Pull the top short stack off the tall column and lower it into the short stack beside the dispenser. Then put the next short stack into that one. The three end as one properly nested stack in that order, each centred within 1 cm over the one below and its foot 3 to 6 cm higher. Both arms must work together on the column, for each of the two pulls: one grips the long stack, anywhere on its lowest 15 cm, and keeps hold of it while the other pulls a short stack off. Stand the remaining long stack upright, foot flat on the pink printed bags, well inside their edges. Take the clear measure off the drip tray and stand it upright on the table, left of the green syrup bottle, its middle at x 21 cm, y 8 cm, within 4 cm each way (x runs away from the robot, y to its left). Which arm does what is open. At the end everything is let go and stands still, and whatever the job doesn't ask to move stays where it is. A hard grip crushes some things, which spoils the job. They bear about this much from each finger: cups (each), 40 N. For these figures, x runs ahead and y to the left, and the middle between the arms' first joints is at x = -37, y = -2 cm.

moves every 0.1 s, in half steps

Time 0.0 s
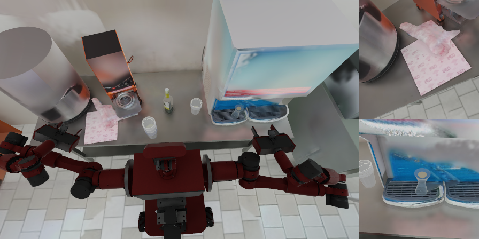C563 R612709342493538592600498509092e686715275 L366709344497565576589537473092e303701304

R488498512 L507512503501506496500
R473496525498498500500 L515528507499512496500
R453496542 L522546512500518492500
R439496556496498499500 L532562516500524488500
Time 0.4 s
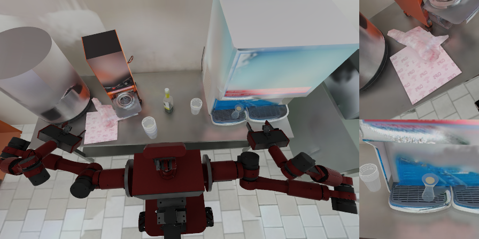C563 R604708349491539592599499510092e682702270 L370715346510563577588531463092e301713297

R426496570492498499500 L537576517499528482500
R414494580492496499500 L541584520500532480500
R408504578493494497500 L541588520500534478500
R402510575491494496500 L541590518498534477500
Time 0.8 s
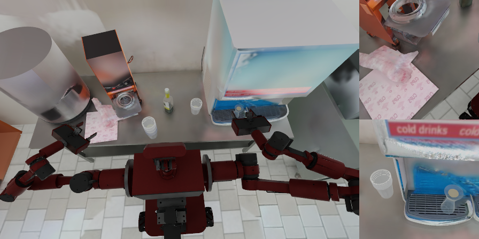C563 R585707366488544589599501513092e664665269 L380731351539557572578521442092e300735265

R402522569491494496500e362332564 L539590518496532477500
R398536564491494496500e353358578 L543586518499532475500
R397548552491492494500 L548588517499532475500e512470459
R396558544491490494500 L550588515499534475500e494472509
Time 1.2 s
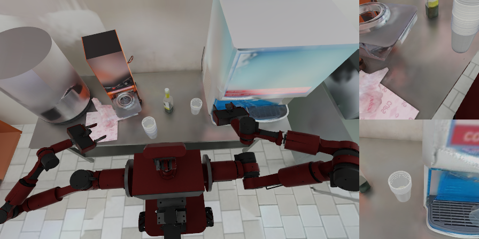C563 R563714379484549586599501517092e634637286 L388749356565547560563510423092e304733246

R400570532491490494500 L560596517499534475500
R402580522491490496500 L570598519499534475500
R412578514493490495500 L576600516500530476500
R421574510493492495500 L581598515500526478500
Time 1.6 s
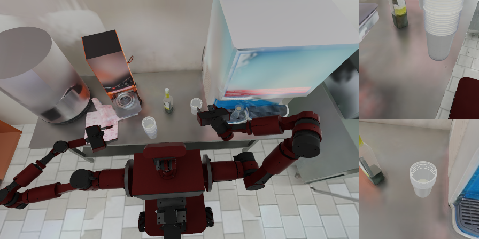C563 R543730384480554582597501523092e605629307 L402771361584533543545504411092e300731264

R438556507494494497500 L583594513500520480500
R454544506496494497500 L587590514499514482500
R469532504496496497500 L583586512497510483500
R477524502 L600594509500508480500e532648567
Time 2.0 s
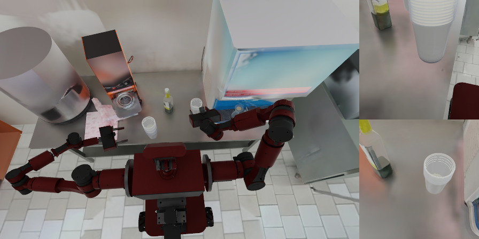C563 R534738386479557579597501526092e592630318 L416787366590526536536503407092e300738285

R488512500 L593582503498502479500e536644545
R496504497e502502509 L568558494497500485500e533604518
Re507502505 L542532496500502492500
L529518495
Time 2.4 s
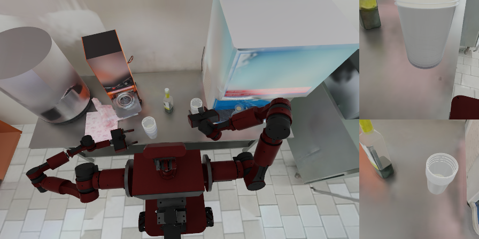C563 R533738386478557579597501526092e590630320 L427798367592518536536500407092e305758291

L517508495
L509500494e505514495
L507498495e503512493
L507498493
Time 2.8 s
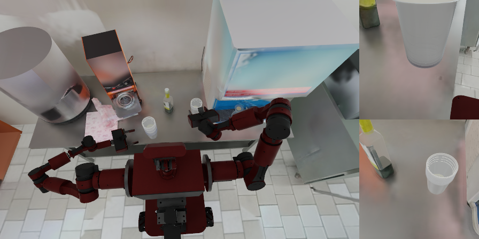C563 R533738386479557579597501526092e590630320 L428799367592518536536500407092e306760291

L505496493
L505496495
L505498497
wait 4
R484504497500494500500 L515500505
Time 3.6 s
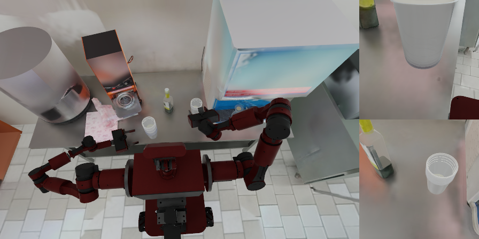C563 R532739386478557579596500527092e589630320 L429799367592518535536500407092e307761292

R469510492500488500500 L531502508
R448516484500482500500 L552502514
R431520479502478500500 L570504519e531542553
R411526473502472502500 L577504525e537542562
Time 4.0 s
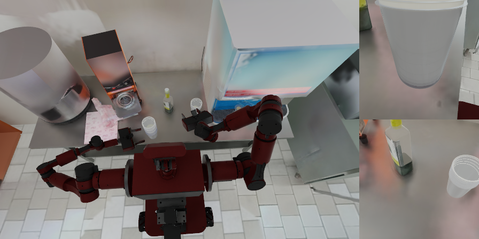C563 R519742382466556575591501541092e583633326 L441800371592518535536498407092e311766301

R398530469502468500500 L579508525
R392532468502466500500 L565506520
R390532467502464502500e451540564 L550504517
R392532468502466502500e455544565 L534504513
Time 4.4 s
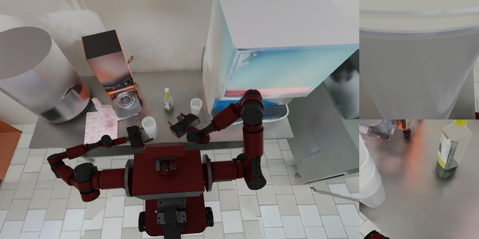C563 R495749375447554565577501563092e572639337 L454801374592518535536500407092e318769314

R392532468500466500500 L525504509
R404530470500468500500 L517502505
R415526474502474502500 L511502504
R435520480502480500500 L506502503500500498493e506508499
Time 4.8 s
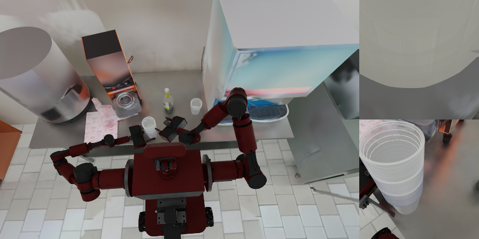C563 R475754369433553552562500579092e563647346 L457802376592518535536500407090e320770318

R452516485500484500500 L502500500500500498493
R465510489500490502500e492520523 L500500498500500500487
R475508493500492500500 L500500500500500500487
R489504496 L500500502500500500487
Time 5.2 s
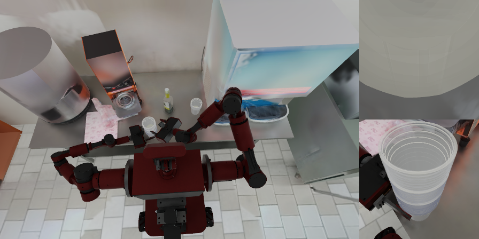C563 R468756367429553547555500583092e560651349 L457802376592517535536500407073e320771318

L500500500500500500488
L500500500500500500491
L500500500500500500493
R488506508 L500500500500500500493
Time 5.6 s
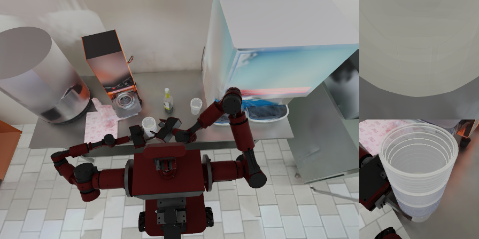C563 R468756367429553547555500583092e559652349 L457802376592517535536500407071e320771318

R477514516500502500500
R463524524
R452532530502502502500
R456530526
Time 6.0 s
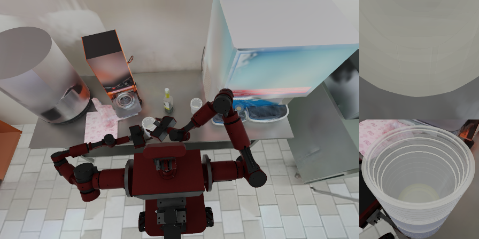C563 R459762372429552548556500583092e553657352 L457802376592517535536500407071e320771318

R466526520
R477520514
R482516509
R486510508
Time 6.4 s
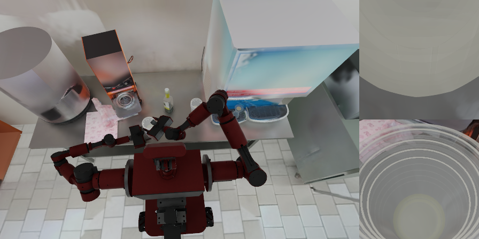C563 R454765376429552548557500582092e549662355 L457802376592517535536500407071e320771318

R491506506
R495504503500500500493
R500502500500500500493
R500500500500500500487
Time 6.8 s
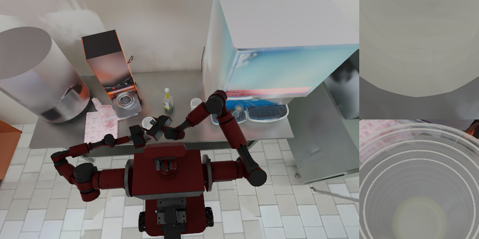C563 R453766376429552548556500583085e548663355 L457802376592517535536500407071e320771318

R500500500500500500487
R500500500500500500490
R500500500500500500493
R500500500500500500493
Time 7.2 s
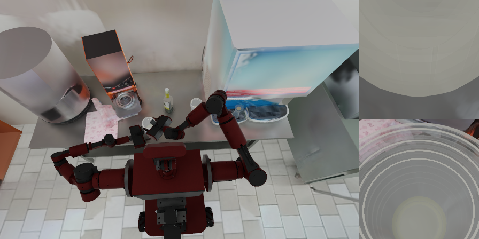C563 R453766376429552548556500583083e549662355 L457802376592517535536500407071e320771318

hold
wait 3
R500480500
R500462500
R500436502
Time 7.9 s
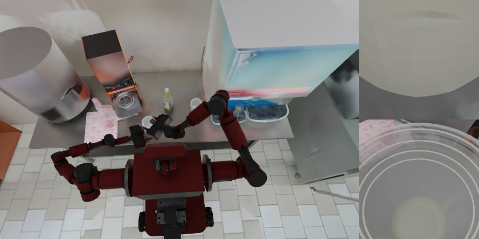C563 R454761376430552548556500583083e551658351 L457802376592517535536500407071e320771318

R500414502
R500398502
R500390502500500500490
R520398514500506498490
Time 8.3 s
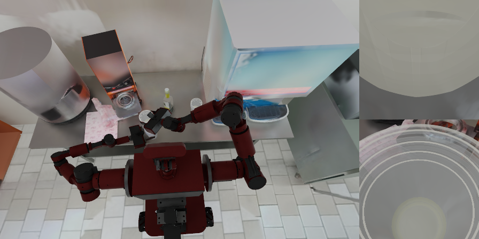C563 R454740376430553548557500583083e559643335 L457802376592517535536500407071e320771318

R540408528500514500504
R572450548500524502500e549470466
R600492565500530500490e556490519
R607508569498532500490
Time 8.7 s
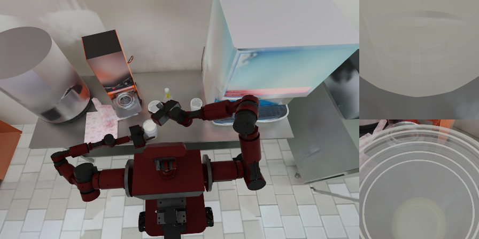C563 R471731388440553560571500571083e568636327 L457802376592517535536500407071e320771318

R605506569500532500504
R605508569500532500490
R605510569500532500493
R608510567500532500494e536504525
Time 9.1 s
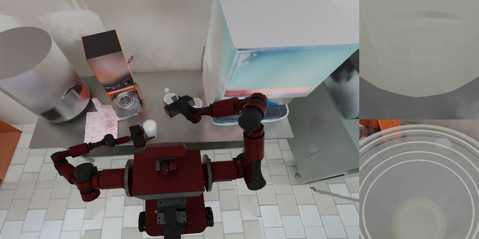C563 R495733403457553573586500551083e575635329 L457802376592517535536500407071e320771318

R608508567500532500493e537506529
R605508569500532500490
R605510569500534500490
R604510564500532500504
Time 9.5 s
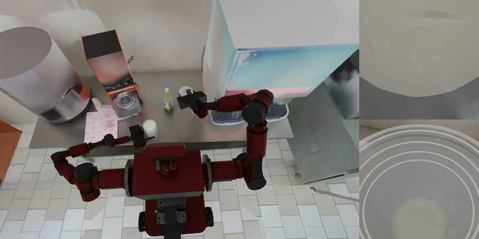C563 R518736418476553581596500528083e581636334 L457802376592517535536500407071e320771318

R598508561500530500490e531510530
R580506550500524500493e527512528
R564506540500518502494
R544504528500514500493
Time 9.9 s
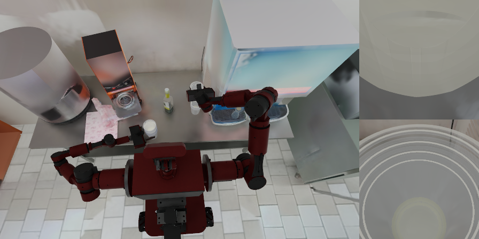C563 R535737428490553584599500511083e586638339 L457802376592517535536500407071e320771318

R531504520500510500490
R515502509
hold
hold
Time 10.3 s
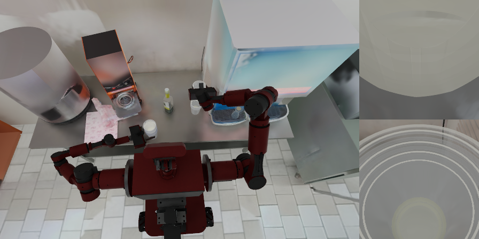C563 R538737430493553584600500508083e586639340 L457802376592517535536500407071e320771318

hold
R502516502
R500534502
R500558502
R499574504
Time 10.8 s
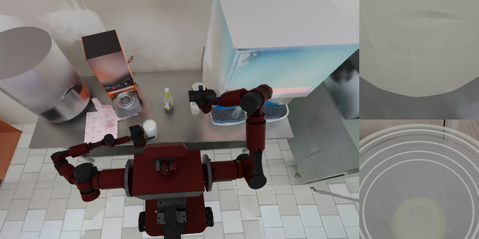C563 R538746431493553585600501508083e583643346 L457802376592517535536500407071e320771318

R500576502
R500574500
R498572500
R498572500500500498504
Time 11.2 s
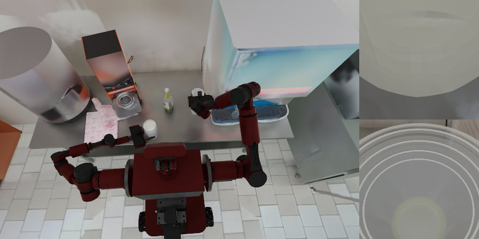C563 R538762431493553585600501507083e579653358 L457802376592517535536500407071e320771318

R500570500e491560557
R498570498500498500490e496562556
R500556498
R498542498498500500504
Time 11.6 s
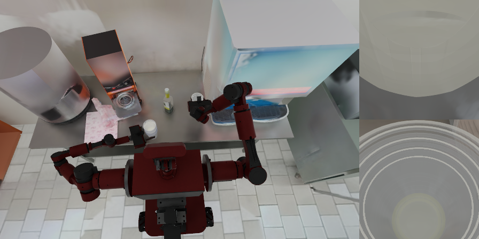C563 R538775431493553585600501508082e576664368 L457802376592517535536500407071e320771318

R500530498
R500522500500500500490
R500516500
R500512500500500500504
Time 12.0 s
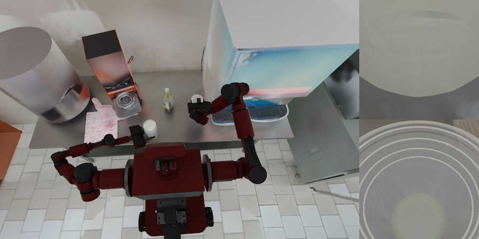C563 R538779431493553585600501508082e575668371 L457802376592517535536500407071e320771318

R500506500
R498500500500500500490
hold
R500500500500500500504
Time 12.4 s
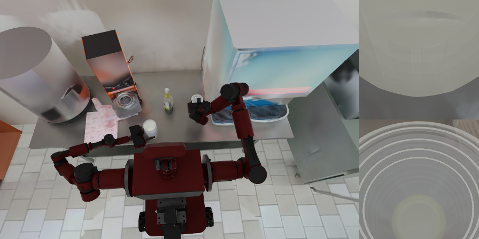C563 R538779431493552585600501507082e575669371 L457802376592517535536500407071e320771318

R500502500500500500514
R500500500500500500510
hold
hold
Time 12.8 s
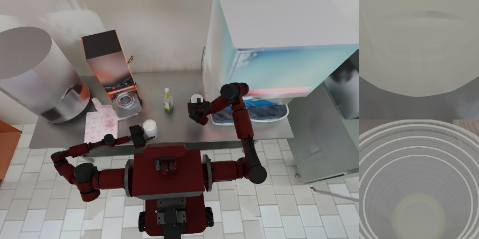C563 R538779431493553585600501507092e575668371 L457802376592517535536500407071e320771318

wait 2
R501488486
R503478472
R499460451500498500500
R496448434500496500500
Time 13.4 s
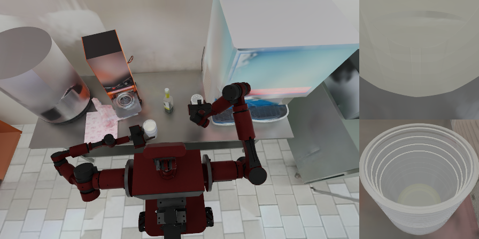C563 R538773423493553584600500508092e575662366 L457802376592517535536500407071e320771318

R468448421500482500500
R439452411500470498500
R420462414502464498500e494470468
R412472418502458500500e500482480
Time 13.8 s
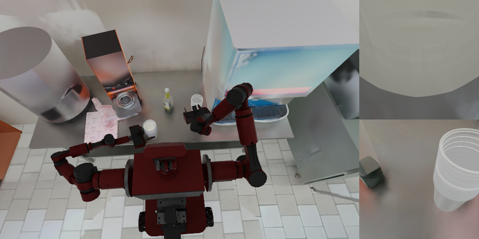C563 R524764404473553581595500531092e573654357 L457802376592517535536500407071e320771318

R407480420500458502500
R403482421500460500500
R399490422500462500500
R396496426500462500500
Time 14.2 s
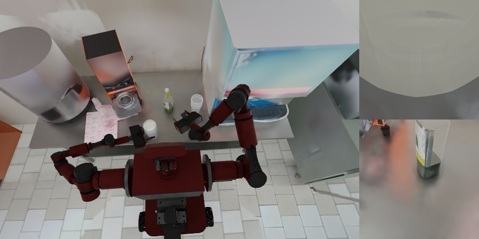C563 R502761387450553569581500558092e568652354 L457802376592517535536500407071e320771318

R395504431500464500500e468516506
R394510435500468500500e463526513
R401514441500472500500
R408516448500474500500
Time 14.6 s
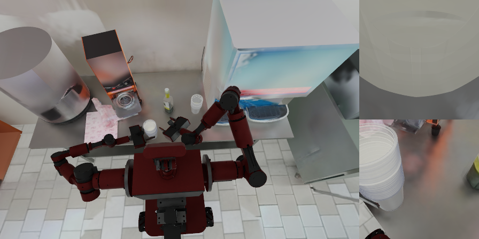C563 R480763373435552555565499576092e560656354 L457802376592517535536500407071e320771318

R428514460500480500500
R447510470500486500500
R463508479500490500500
R474506485500492500500
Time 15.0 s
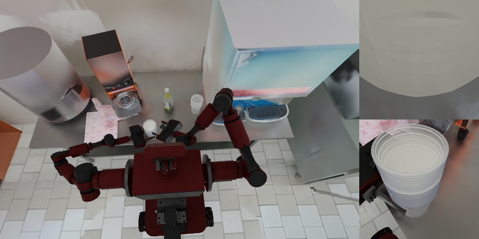C563 R469765368430552549557499582092e554658354 L457802376592517535536500407071e320771318

R487502493
hold
hold
hold
R489508506
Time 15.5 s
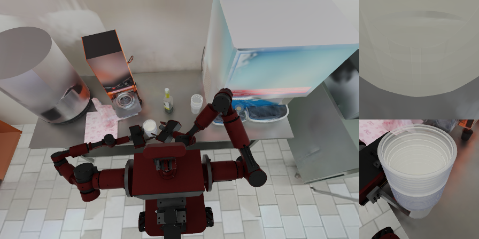C563 R467766367429552548556500583092e553660355 L457802376592517535536500407071e320771318

R477514514
R463526522498502500500
R454534530
R459530525
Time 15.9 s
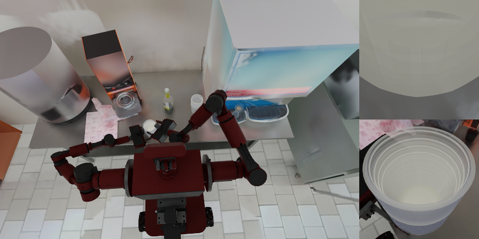C563 R459771372430553548556500583092e548665357 L457802376592517535536500407071e320771318

R466526520
R477520516
R484514511
R488510508
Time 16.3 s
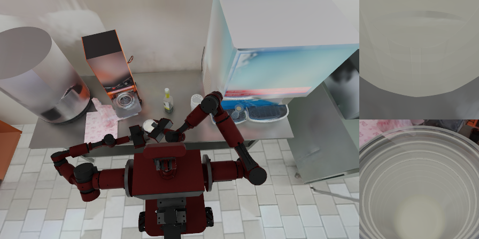C563 R454775376430553548556500583092e545669358 L457802376592517535536500407071e320771318

R491508504
R496504501500500500493
R498502500500500500493
R500500500500500500487
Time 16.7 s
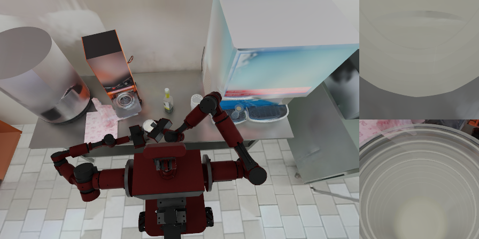C563 R453775376430553548556500583085e544670358 L457802376592517535536500407071e320771318

R500500500500500500487
R500500500500500500490
R500500500500500500493
R500500502500500500493
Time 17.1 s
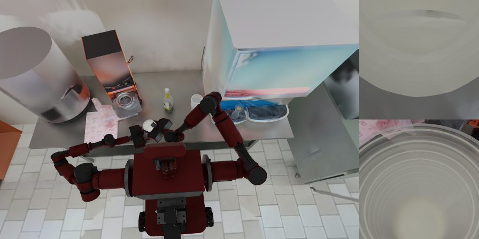C563 R453775376430553548556500583082e544670358 L457802376592517535536500407071e320771318

hold
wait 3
R500482500
R500462500 L500500500500500500504
R500434500
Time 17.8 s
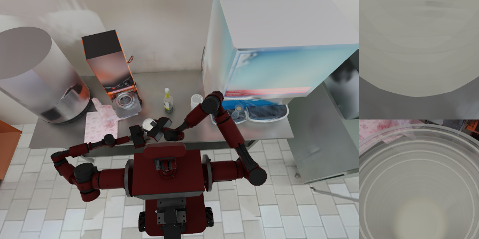C563 R453770376430553548556500583082e547665355 L457802376592517535536500407071e320771318

R500412500 L500500500500500500490
R502398502
R501390504e549422436 L500500500500500500504
R519396516502506502490e555430437
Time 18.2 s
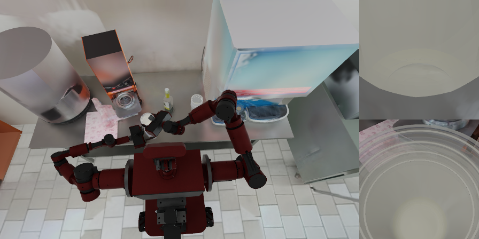C563 R454749376430553548557500582082e556649343 L457802376592517535536500407071e320771318

R539406530500514502490 L500500500500500500490
R572444550500522500504 L498482500
R599480567502530500500 L494466499500500500504
R607496571500534500490e549490511 L464462499
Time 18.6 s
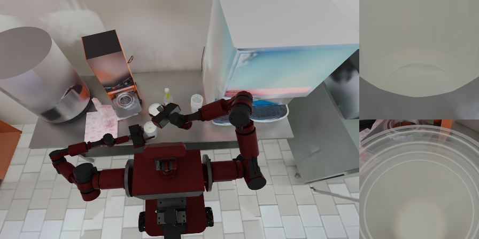C563 R471739388440553560571500571083e566640335 L456797376592517535535500406071e318767317

R607496571500534500490e548494515 L433464498500496500490
R607496571500532500504 L403482496
R607496569500532502500 L385498495500496502504
R607496569500532502490 L378504491500494502500
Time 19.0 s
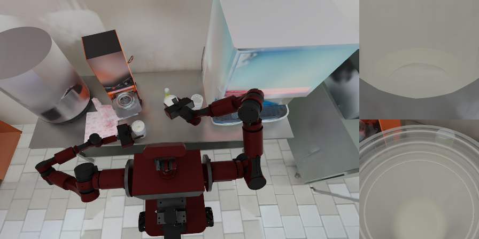C563 R495738403456553573586500551083e575638337 L434793375591517538538501408071e309763299

R607496569500532500490 L378504491500494500490e476496379
R607496569500534500504 L377504493498492500490e483494393
R607496571500534500500e539504520 L378506491498492500504
R603498568500532500490e542508524 L379506496498492500500
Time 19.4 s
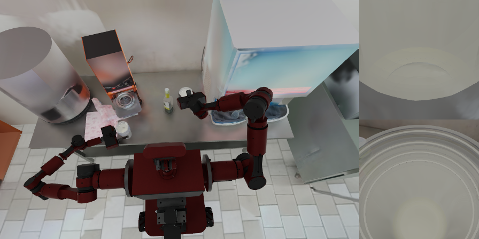C563 R518738418476553581596500528083e583638339 L408794374589517542543501410071e305760277

R600498563500530502490 L380502502498490500500
R580498552500524500504 L378502508498486500500e499492439
R564498540500520500500 L380504512498484500500e505504442
R545498529500514500490 L381508514500482500500
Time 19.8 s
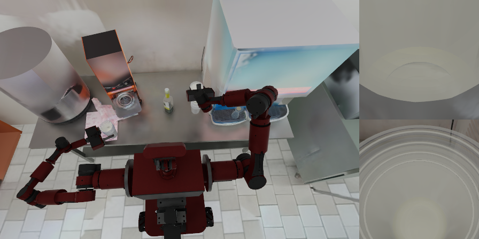C563 R535737429490553584599500511083e587639341 L381794376584518552552500415071e304757266

R533500520500510500490 L381506518500480500500
R517500509500504500504 L386504521498480500500
L394502523498480500500e513528472
R500500500500500500490 L415502521500484500500e519544475
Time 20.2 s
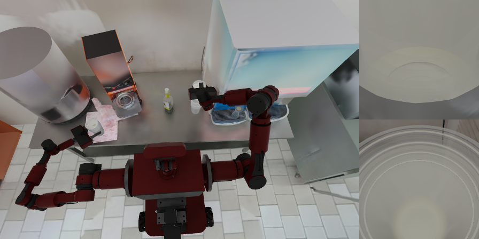C563 R538737431493553585600500508083e589640342 L357794381575518563564500424071e305757260

L434506514502486500500
R500500500500500500504 L453502512500490500500
L466500508500494500500
R500500500500500500490 L483498505e509522496
